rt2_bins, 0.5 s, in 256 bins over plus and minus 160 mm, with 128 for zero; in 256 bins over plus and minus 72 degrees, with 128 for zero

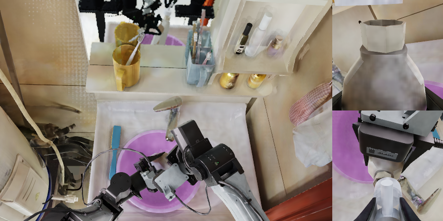R 278 -79 269, 33 21 -92, 62 69 38, 23. L 315 -59 163, 57 -82 -5, -77 -50 -40, 65. Camera -8 28 1058, 50 -9 -86, -3 -100 9

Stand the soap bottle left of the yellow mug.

0 128 129 127 128 128 128 232 128 127 128 128 129 128 146
